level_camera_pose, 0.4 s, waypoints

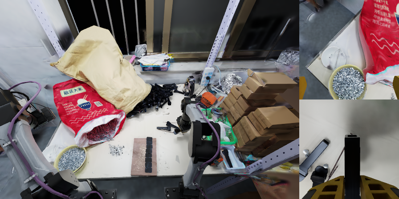R 207 740 437, -1 100 2, 27 2 -96, 13. L -501 472 312, -42 79 45, 72 0 69, 93. Camera 827, -1 72 69, 100 1 0
R552685359499600502527502404013 L375618328458579545572500569093

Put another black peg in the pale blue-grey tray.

R565670348504600504562501422000 L375618328459579545573500568093
